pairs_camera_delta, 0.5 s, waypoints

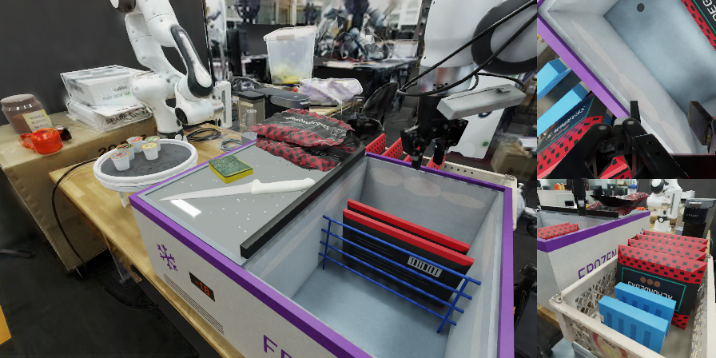R 368 -39 603, 15 83 53, -97 22 -7, 49. Camera 553, -1 -87 -50

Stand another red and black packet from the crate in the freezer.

position x=+50 y=-41 z=+69 rotation rx=-1.0 ry=+23.2 rz=+12.4 grip=+1
